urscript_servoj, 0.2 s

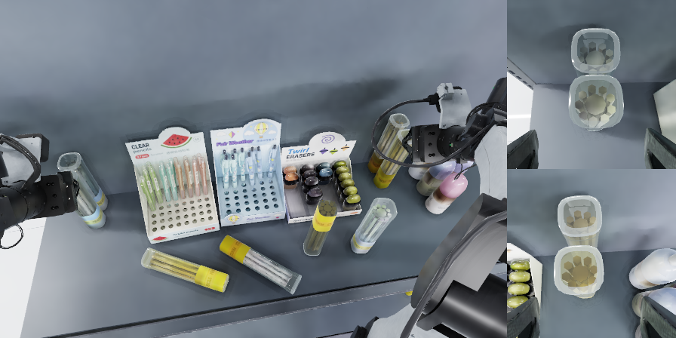R joints -41 91 75 -37 -25 -29, 356 -449 192, 68 -3 -73, -6 -100 -1, 67. L joints 8 73 58 -32 5 7, 358 267 198, 69 1 -73, -1 -100 -2, 71. Camera -25 -35 708, 58 -10 -81, -17 -99 0
servoj([-0.7197, 1.5962, 1.3017, -0.6483, -0.4409, -0.5144]) # right
rq_move(81) # right
servoj([0.1443, 1.2718, 1.0165, -0.5637, 0.0881, 0.1258]) # left
rq_move(72) # left

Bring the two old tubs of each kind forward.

servoj([-0.7220, 1.6016, 1.2950, -0.6369, -0.4759, -0.5244]) # right
rq_move(84) # right
servoj([0.1381, 1.2763, 1.0176, -0.5448, 0.0837, 0.1136]) # left
